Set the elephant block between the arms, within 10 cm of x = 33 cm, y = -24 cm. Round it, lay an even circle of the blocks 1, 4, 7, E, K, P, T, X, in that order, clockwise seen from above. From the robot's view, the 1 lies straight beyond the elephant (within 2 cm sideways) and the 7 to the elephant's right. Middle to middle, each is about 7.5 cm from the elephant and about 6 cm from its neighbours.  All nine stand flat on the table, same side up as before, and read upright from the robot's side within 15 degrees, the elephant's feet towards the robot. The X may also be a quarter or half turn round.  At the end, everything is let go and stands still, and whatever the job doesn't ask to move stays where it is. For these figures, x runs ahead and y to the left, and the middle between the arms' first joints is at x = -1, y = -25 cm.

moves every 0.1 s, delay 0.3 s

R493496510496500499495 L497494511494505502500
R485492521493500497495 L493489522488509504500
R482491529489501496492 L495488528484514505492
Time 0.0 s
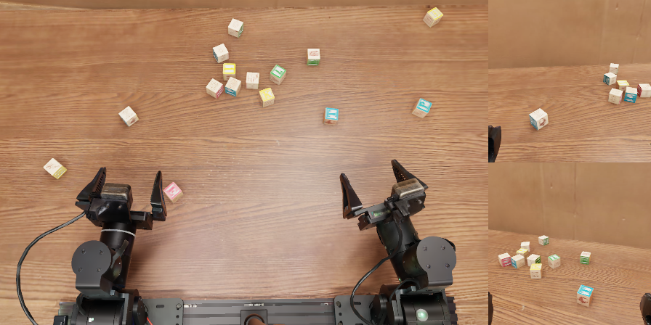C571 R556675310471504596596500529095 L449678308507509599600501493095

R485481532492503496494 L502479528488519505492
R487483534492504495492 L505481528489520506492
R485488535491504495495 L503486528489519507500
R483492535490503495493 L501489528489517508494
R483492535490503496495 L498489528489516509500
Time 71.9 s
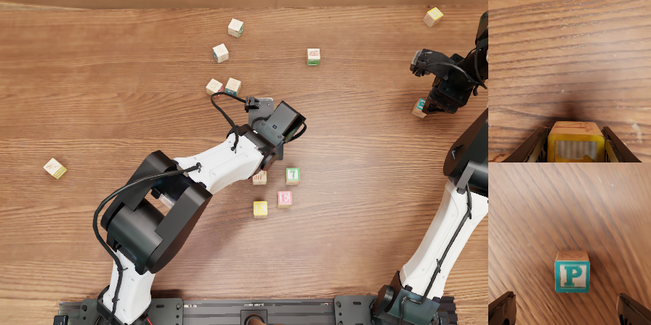C571 R607708360485599506548502588065 L509719341499587549600500502030

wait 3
L503487504502500499500
L506474507503500497500
L508461510505500496500
L512447515508500493500
L514438516506502492507
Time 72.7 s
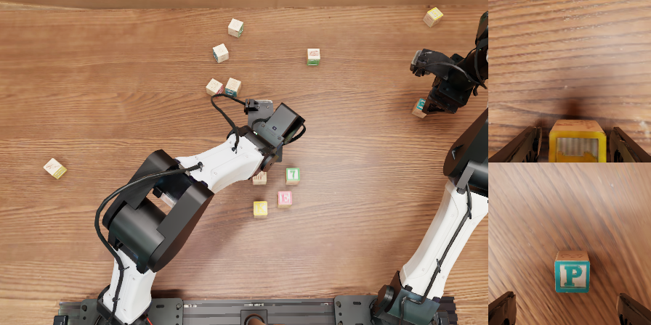C571 R607708360485599506548502588065 L508721340498588547600501502043

L512435514503504493507
L513442512496509493512
L512451511491513493509
L511456511488515494508
L513463510486516495500
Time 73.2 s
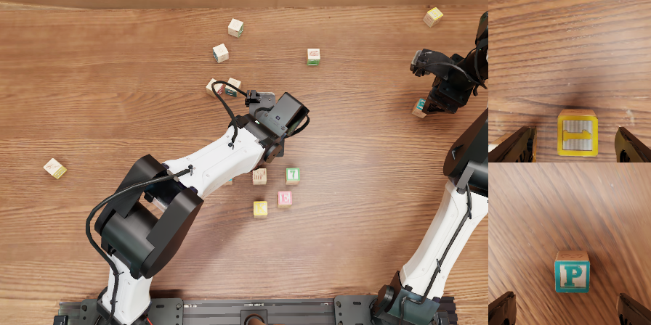C571 R607708360485599506548502588065 L508710339498590543600503499054

L514473506484517496500
L513479504483518497500
L511488502484518497500
L511495503485517497500
L510497503491536499500
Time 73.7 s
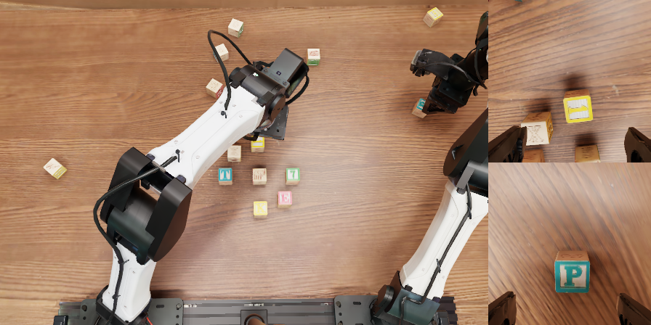C571 R607708360485599506548502588065 L508698340500598519598503483061

L510496504497555500500
L508491504502570500500
L507488504503578500500
L506489503503581501500
L506489504504583501500
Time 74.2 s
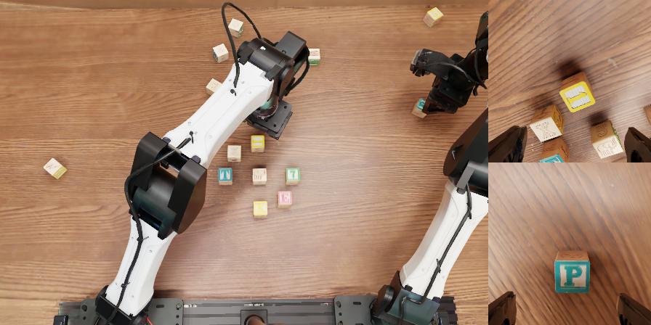C571 R607708360485599506548502588065 L509700340499600505585503448061

L503500500500561501500
L501507496497538500500
L500513493496519500500
L499514493495509500500
L500513494496505499500
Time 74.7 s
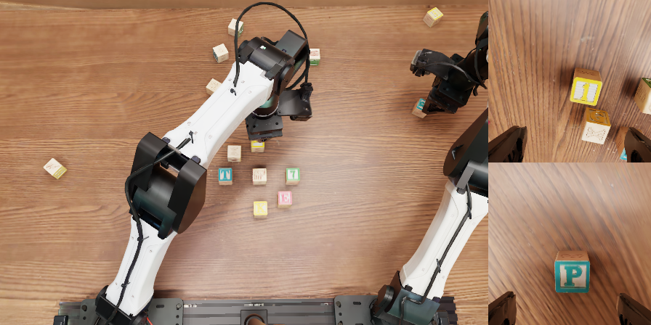C571 R607708360485599506548502588065 L510700340499600505510505401061

L501511496496503499500
L501511496497502498500
L501510496497501498500
L501509495497501498500
L502505497497501498500
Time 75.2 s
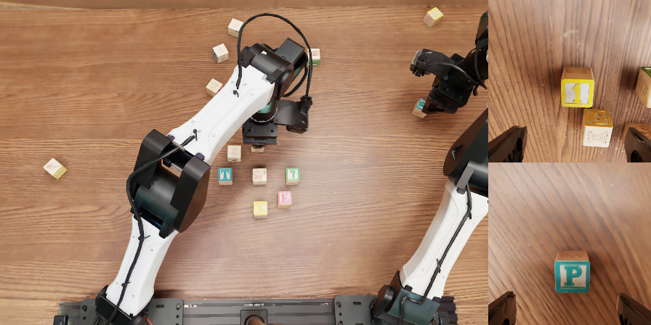C571 R607708360485599506548502588065 L508705339497600501503501400061

L503506498498501498500
L503507499498501497500
L503506499498500497500
L502504498498500498500
L503502498498500498500
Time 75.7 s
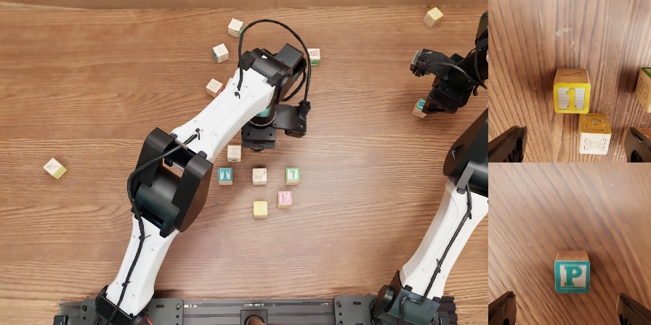C571 R607708360485599506548502588065 L508708338496600500502500400061

L503502499498500497500
L503501499498500497500
L503501499498501497500
L503501499
hold
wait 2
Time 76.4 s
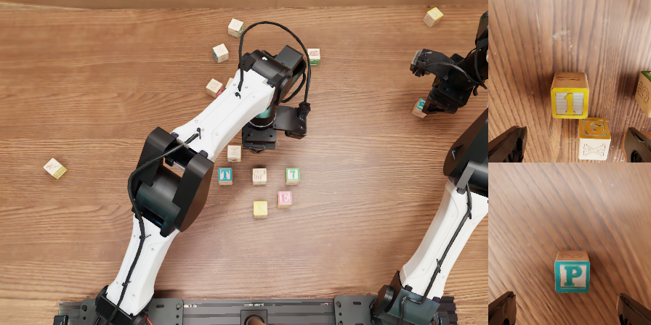C571 R607708360485599506548502588065 L508709337497600498502498400061

hold
hold
hold
R500514501 L500513502
R500528502 L501526504
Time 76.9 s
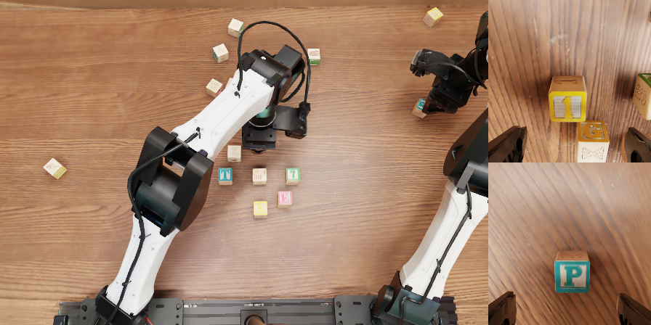C571 R607708360485599506548502588065 L509709337498600497501497400061

R499532500 L498533501
R499529499 L497532497498500502500
R499520499 L497520497
R499513500 L498511498
R500506500 L498504499
R500502500 L498503498
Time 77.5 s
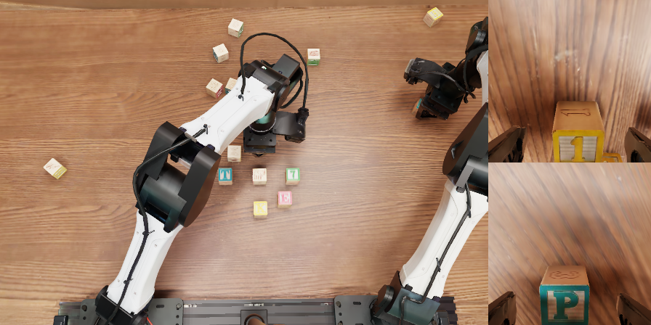C571 R607719361485599507548501588065 L509719339499600498501498400061

L498502498
L498502498
L498502499
L498502498
R500501499500499500460 L498501499500500501460
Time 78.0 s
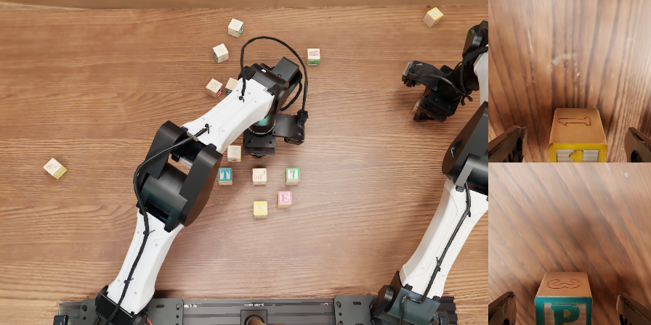C571 R607721361485599506548502588065 L509721338499600498501498400061

R500501499500499500460 L499501499500500501460
R500500500500499500474 L499500500500500501477
R500500500500500500488 L499499501500500501489
R500500500500500500489 L499500501500500501489
R500500500500500500489 L500499501500500501489
R502485504503500499490 L500499501500477501490
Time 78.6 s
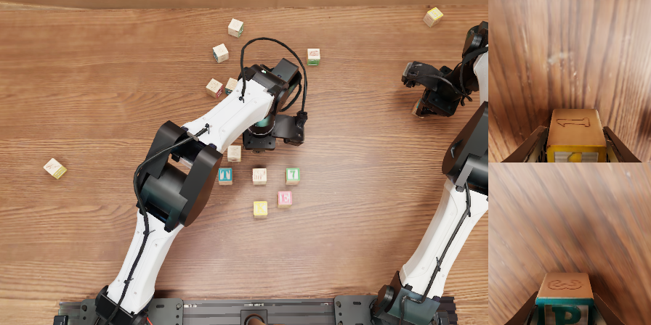C571 R607721361485599506548502588030 L509721338499600498501498400030

R503471508505500498490 L500499502501454501490
R503457510507500497490 L501499502501436500490
R504444513509500496490 L501499501500426500490
R496440508509503496490 L500499500500422500490
R489437503510506497490 L500499500500420500490
R477442496509509497490 L499500500500419500490
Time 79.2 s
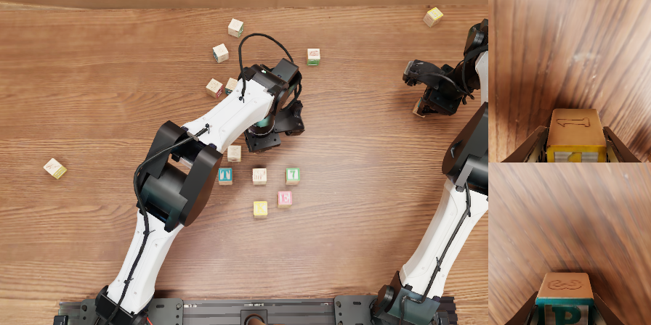C571 R607717361485599505548503588030 L509721338499600498547498412030

R466452489506511498490 L499500499500418500490
R460465486505513500490 L499500499500440500490
R460473484504514500490 L498500499500462501490
R462477482503515500490 L498500499500480501490
R462478483504515500490 L497500499500489501490
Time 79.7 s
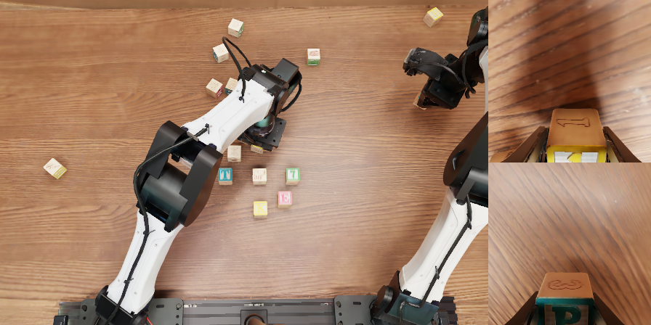C571 R598704358487598511555498584030 L509721338500600497599499484030

R461479484504515500490 L498500499500494501514
R462480483504515500490 L498500499500496501514
R462481484504516500490 L500486503502498500510
R463482484504516500490 L503471507505499498500
R463482484504516501490 L506458510507500496500
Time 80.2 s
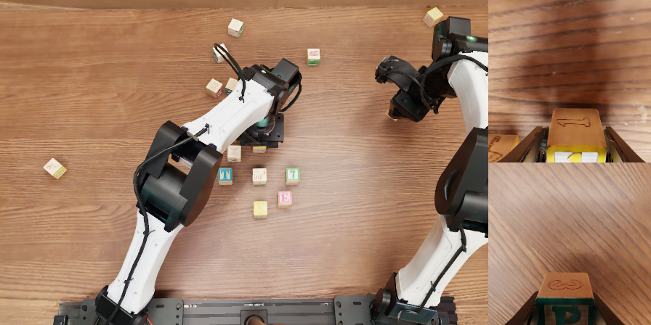C571 R581703350488598512566499575030 L509721338500600497600500501042

R463483484504516501490 L509444514509501495500
R463483484504516501490 L507438519513506494500
R463483484504516501490 L504438522517512494500
R463484484505517501490 L498448522519518495507
R464484484505517501490 L493457523519522497507
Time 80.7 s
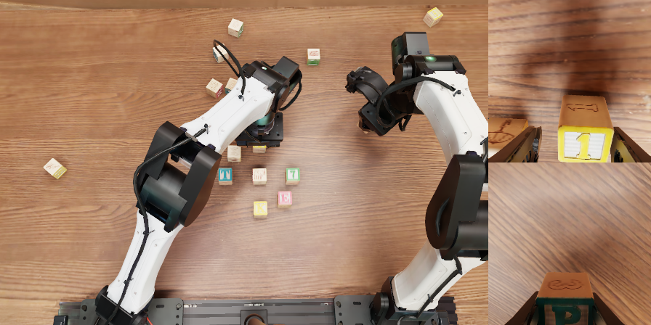C571 R566703343489598513575500566030 L508717338499600496600501503042

R464484483504517502490 L487468520518524498500
R465484484504517502490 L484475518517526499500
R464485485504517502490 L483478517516527499500
R464485485504517502490 L484477517517528499500
R464485485505517502490 L486476518517529498500
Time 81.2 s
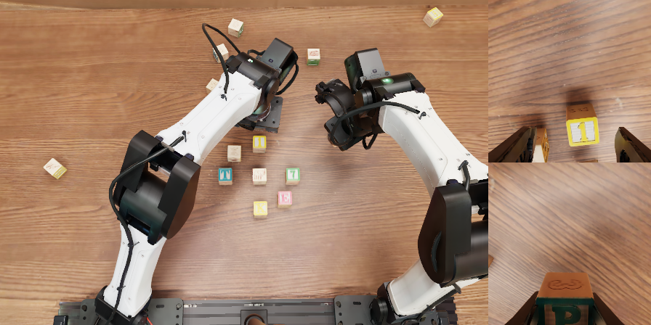C571 R549702334490598514584501555030 L507706346506599516599496484049

R465485484505517502490 L487477516516529497500
R465485484505517502490 L489479515515530495500
R465485485504518503490 L490481513515531494500
R465485485504518503490 L492485511513532493500
R465485485504518503490 L493488510512533492500
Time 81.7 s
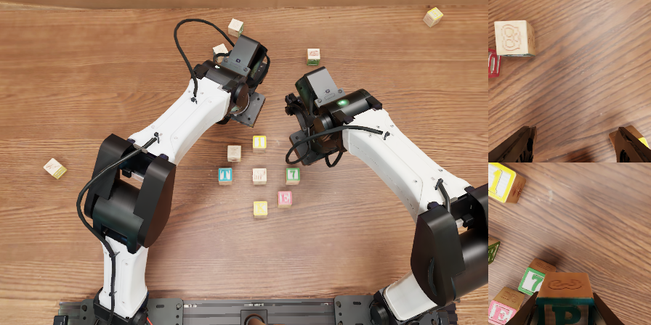C571 R531702325491599515591502541030 L499705355516593533589500454049

R464485487504517503490 L494490509512534490500
R462484489504517503490 L495492509511534489500
R460483493505517503490 L498495506509532489500
R459485493504517503490 L501499505508530488500
R459486492504517503490 L505501505507526489500
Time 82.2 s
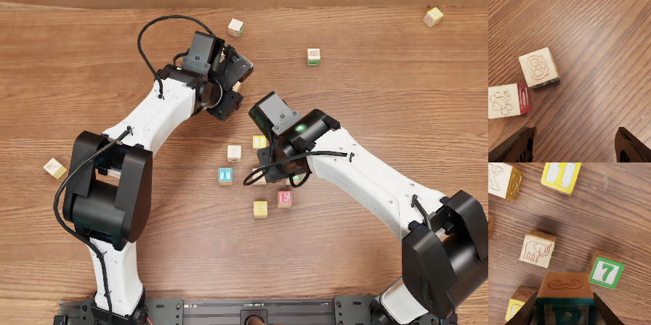C571 R515701316493599515596503527030 L491706361535587535571500430049

R458486492504517504490 L507496506507523490500
R458486491504517504490 L510487507508517492500
R459486492504517504490 L511481509508512493500
R471487497504514504490 L510480508507509494500
R488497500503510501490 L509482508506507495500
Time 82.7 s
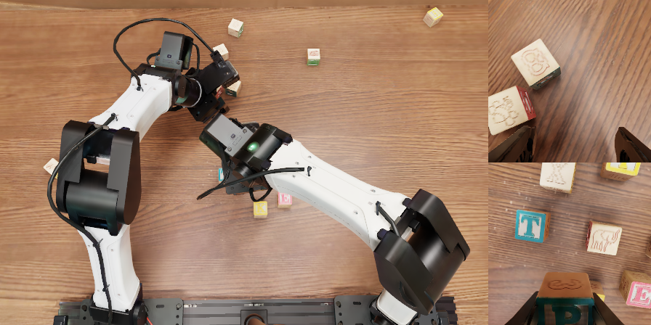C571 R501701310494599515599504514030 L488712361549583527554495416049

R502504502502507498490 L507483508505505496500
R506509501502504497490 L507484508505505496500
R506508500501503497490 L505487506504504497500
R506509500501502497490 L503493503502502498500
R505508500502501498490 L501497501
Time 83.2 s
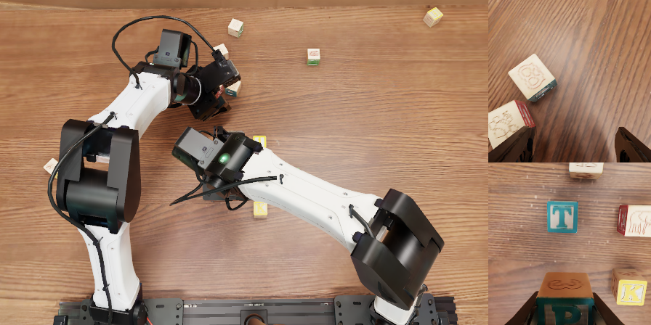C571 R494702306496599515600503503030 L490709363554580527547497412049

R505508500502501498490
R505506501502501498490
R503505502502501498490
R503504502502501498490
R502504502502501498490
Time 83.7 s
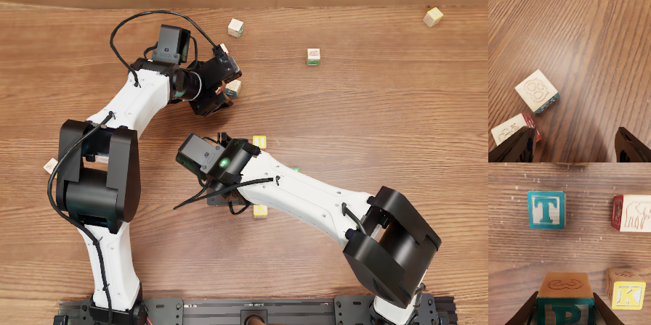C571 R496707305499599513600501502030 L490707363556578527545498411049

R501505503503501499490
R500503503503501500490
R501500503503501499490
R501498503503501499490
R501497503503501499490
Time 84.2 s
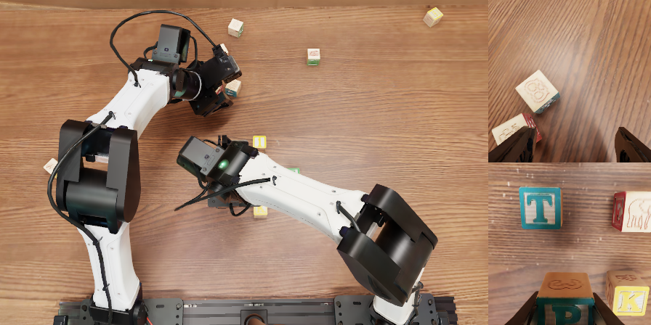C571 R496710305500599512600500502030 L490707363556578527545498411049

R501497503503501499490
R500497503503501500490
R500497503
R500497502
R500498501
R499498500
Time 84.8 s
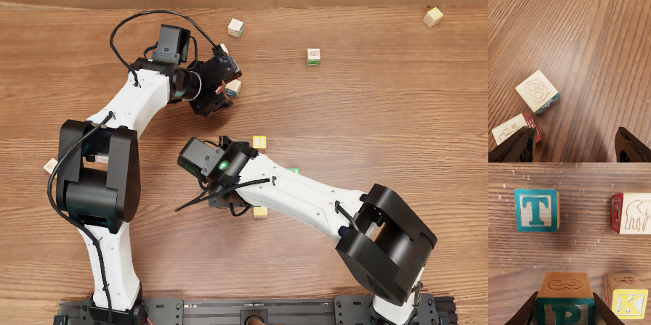C571 R496710305501599514600499501030 L490707363556578527545498411049

R499497500
R499497500
R499497500
R499497500
R499498500
R499498500
R500498500
R500511499 L500498503501500500500
R500524499 L500496506502500500500
R502528498 L500493510503500500500
R503528497 L499493512504500501500
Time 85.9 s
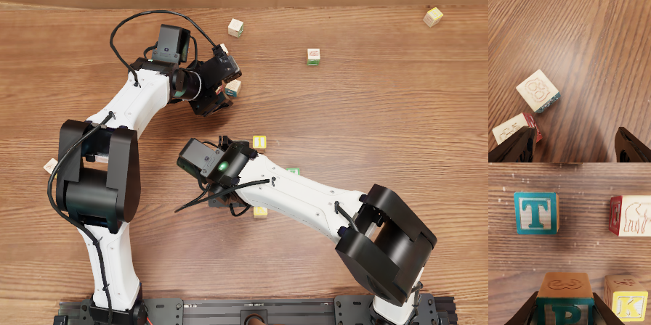C571 R496711306500599515600500501030 L490707364556578527546498411049

R503525497498500497490 L499494513504501501505
R504523497497500496490 L499496513504501502505
R504517497497500496490 L499496513503501502500
R503514498498500496490 L499496513504501502500
R503512498498500497490 L499495514505501502500
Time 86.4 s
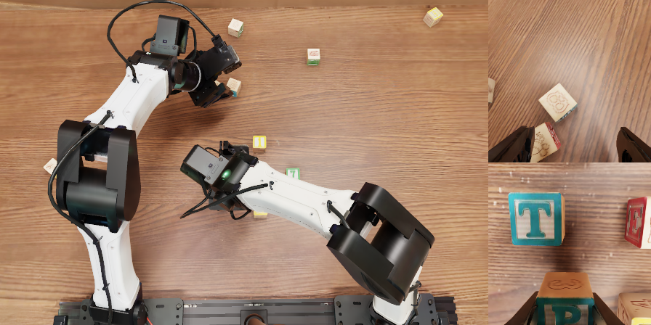C571 R495717306498599517600502501030 L490702369556576532546503411054

R503512498498500497490 L499495513505501502500
R503511498498500497490 L498494514505501502505
R503511498498500497490 L498494514504501502505
R503509499499500498514 L498497515504501502500
R502505499499500499514 L498499515504501502500
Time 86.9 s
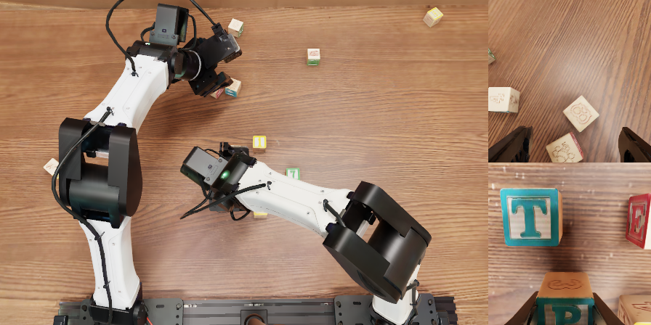C571 R496718306499599516600501501030 L490698374555575536546509412055

R496488503501500502510 L498502516504501503500
R491474506503500504500 L498502516503501503500
R489460508504500505500 L498502516503501503505
R485447510505500508500 L498502516504501503505
R495443510506500509521 L497502516504501503500
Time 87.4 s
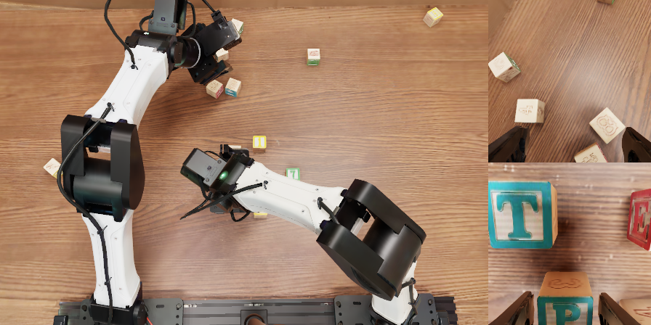C571 R497720305501599514600498501042 L490695381554574541546515413058

R506443509506500509521 L497503516504501503500
R521453508505500507530 L497503517503501503500
R531463508504500505521 L497503517503501503500
R541475506502499502511 L498502517504501503500
R544481504 L498502516504500503500
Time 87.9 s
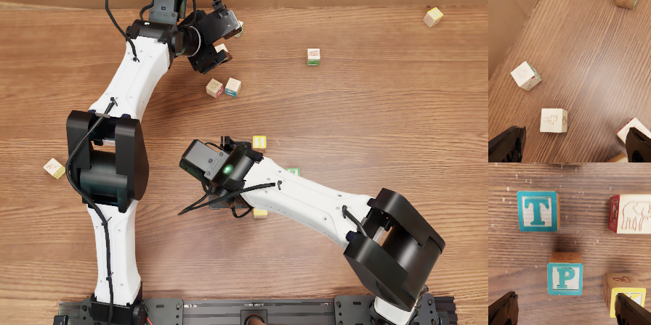C571 R498705305497598517600503501074 L489694389552573545546521413063

R544484503501498501500 L498503516504500503500
R544484502502497502500 L497504516503500503500
R543485501501497502500 L497504516503501504500
R542485501501497502500 L497504517503501504500
R541486501501496502500 L497503517504501503500
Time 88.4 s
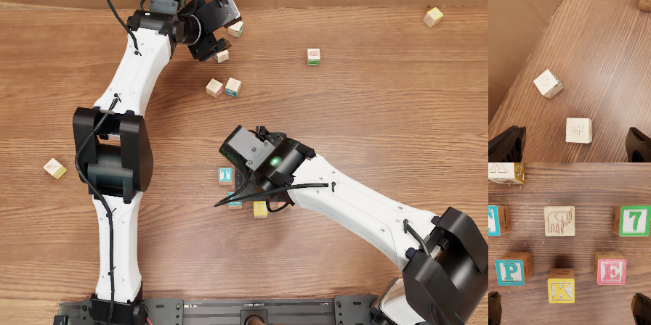C571 R516700307499598519600502499084 L488692396550571549546527415063

R542487499501496502500 L498503515504501503500
R542489498500496502500 L498505511503501503500
R542492497499495501500 L498506509502501503500
R539494496499495501500 L498521502498501502500
R537496494498495501500 L498536496494500502500
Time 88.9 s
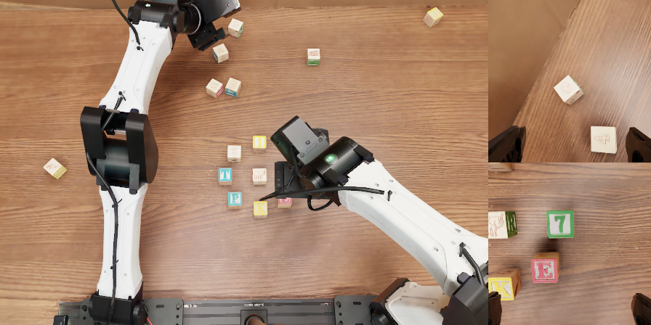C571 R532697308499598520600501497084 L488691402549570553545532416063

R526495495499495501500 L498539494493500502500
R524495495499495501500 L499545492492501502500
R524496495499495502500 L499545492493501502500
R525496495499496502500 L499543492493501502500
R515495496500496502500 L499535492494501502500
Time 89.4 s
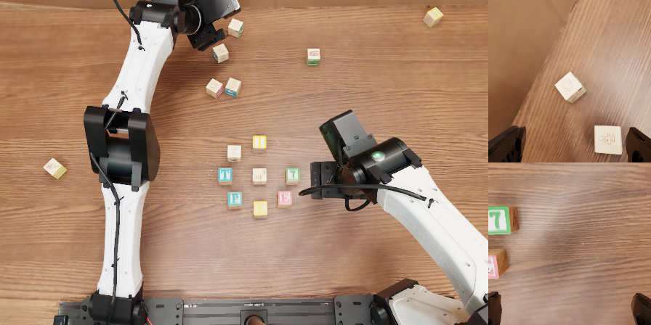C571 R549697307502598517600499498084 L487695402548572551544531416063

R511495496500495503500 L500528494496501502500
R511495496500496503500 L500524495497501501500
R512496496500497503500 L500522495497501501500
R510495496500497503500 L500522494497501501500
R508495496500497503500 L500521494497501501500
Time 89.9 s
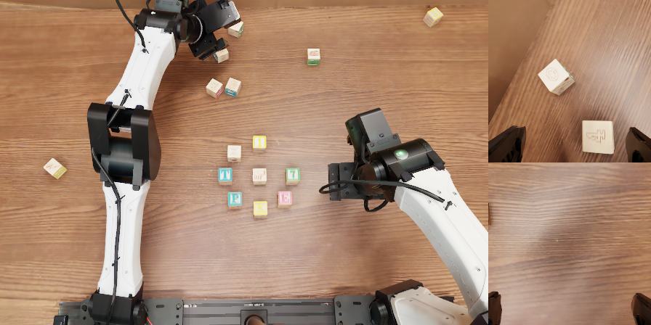C571 R556697306502599516600498499084 L487702402547573549544528415063

R507495496500498503500 L500520494496501501500
R507495496501498503500 L500517495497501501500
R508495496501498503500 L500517496
R505495497501498503500 L500517495
R501495497501498503500 L500517495
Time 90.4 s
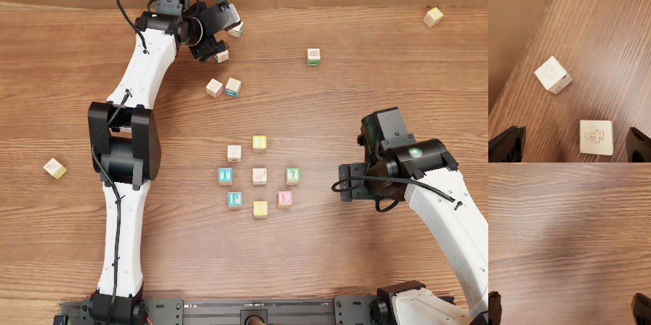C571 R561697305503599514600497500084 L487703401547574549544528415063

R499496497501498503500 L500516496
R499496497501499503500 L500514497
R499496497501499503500 L500511497
R499495498501499503500 L500508498
R499496498 L500504499
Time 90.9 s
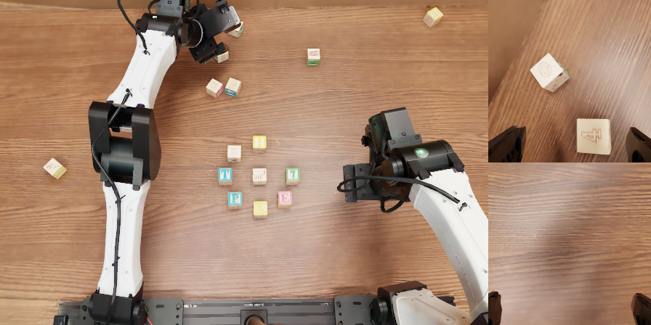C571 R563697305503599514600497501084 L487706401547575547543527414063

R499497499
hold
hold
hold
hold
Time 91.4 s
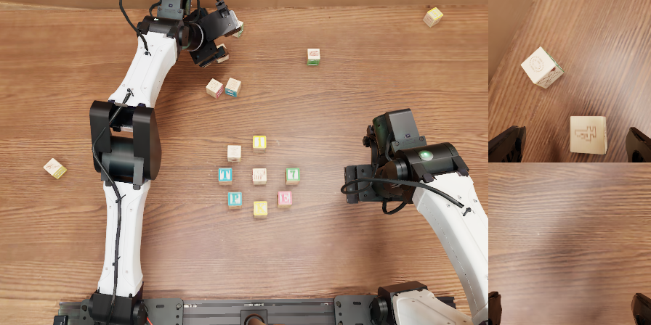C571 R563696305500599515600500501084 L487708400547575546543526414063

L501513501
L501527501
L501534499
L501535496
L501523497
L501512499
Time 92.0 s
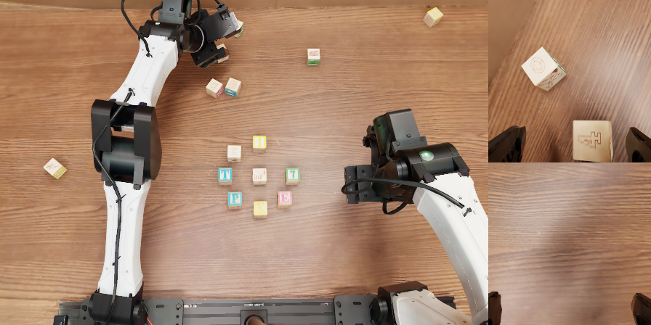C571 R562696304500599515600500502084 L487713401547574548543528414063

L502503501
hold
hold
hold
hold
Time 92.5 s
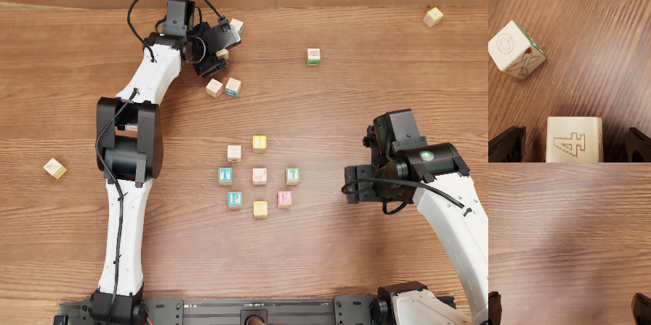C571 R562696304500599515600500502084 L487720400547575546543526414063

hold
L501499500500500500460
L501499500500500500460
L500499501500500500476
L500500500500500501485
L500500500500500501485
L499499500500500501485
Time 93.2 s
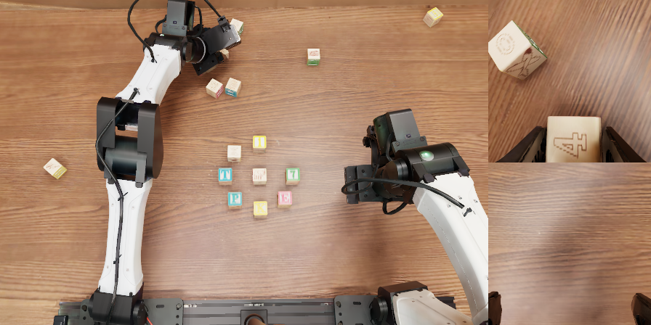C571 R562696304500599515600500502084 L487720400547575547543527414033

L498486503502500500490
L499472505504500500490
L500459507506500500490
L500447509509500499490
L501436505510501499490
L503425500510503499490
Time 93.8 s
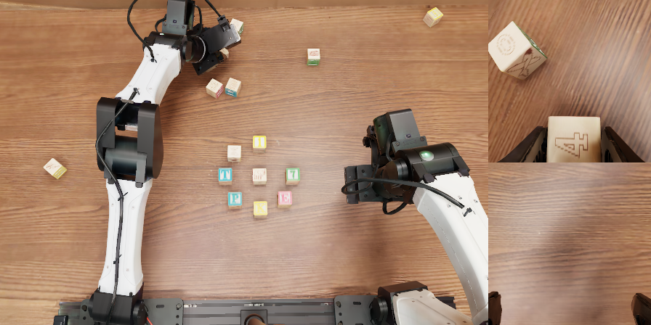C571 R562696304500599515600500502084 L487719400547576546543525413031

L503427502510503498490
L509430495511504498490
L516438485510506498490
L520447473508508498490
L526454468507509497490
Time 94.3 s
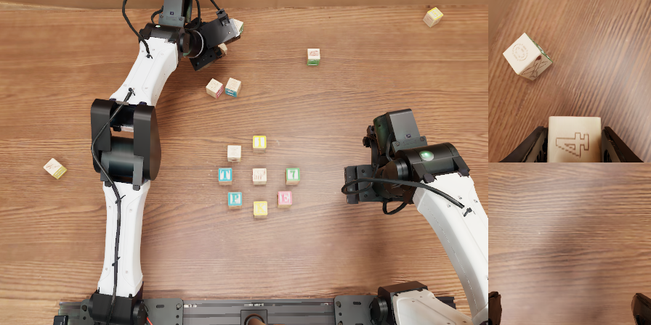C571 R562696304500599515600500502084 L486710399546576546542527413031

L532462464506510497490
L533467463505510497490
L532469463505510496490
L530469464506510496490
L530468463506510496490
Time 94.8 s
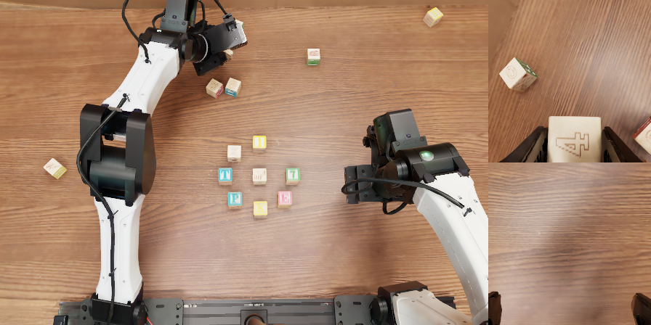C571 R562696304500599515600500502084 L491703388548575544536529411031

L530469463505510496490
L531469463505510496490
L531470463505510495490
L530471462505510495490
L529472462505510495490
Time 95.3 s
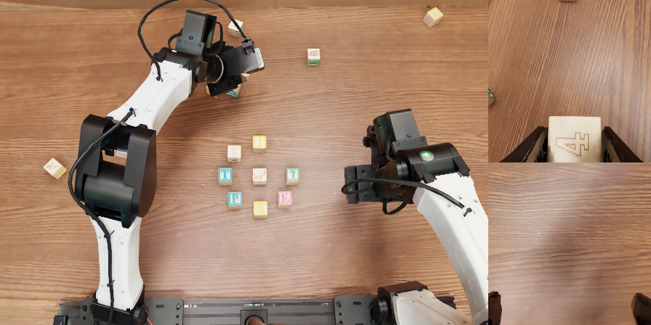C571 R562696304500599515600500502084 L502702372553576539526529408031

L529473461505510495490
L528474461505509495490
L528475460504509496490
L527475460504509496490
L526476461504509496490
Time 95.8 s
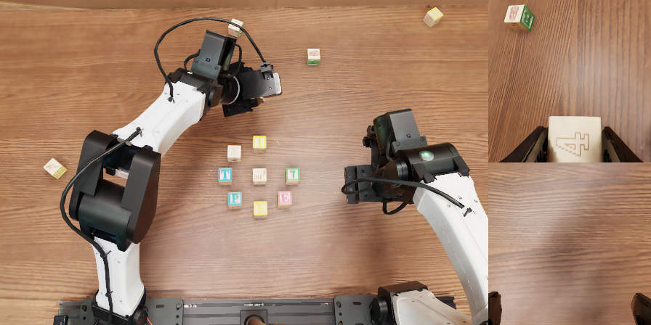C571 R562696304500599515600500502084 L511700358557575534516530406031

L525477462504508495490
L524478462503508495490
L523479462502507496490
L517479473503504496490
L509489484501502496490
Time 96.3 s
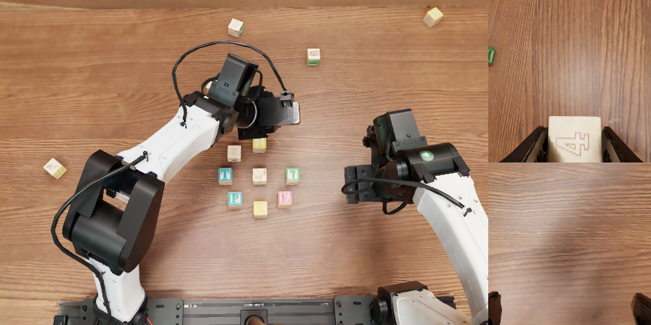C571 R562696304500599515600500502084 L521699342561575527505530405031

L502498492500500497490
L500505493499499498490
L500503494
L500505495498500499490
L501507495
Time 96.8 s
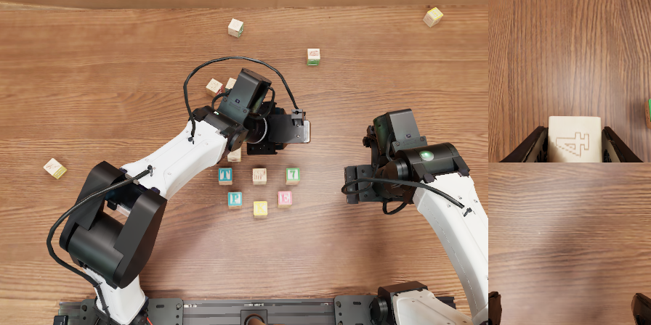C571 R562696304500599515600500502084 L524700336562574524501530405031

L501508495
L501508495498500499490
L501508495
L501506495
L501506495
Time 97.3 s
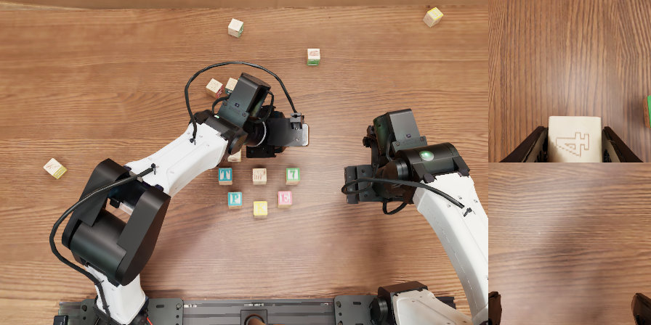C571 R562696304500599515600500502084 L524703335562575523501528404031

L501506495
L501504496
L501502495
L501500496
L501499496
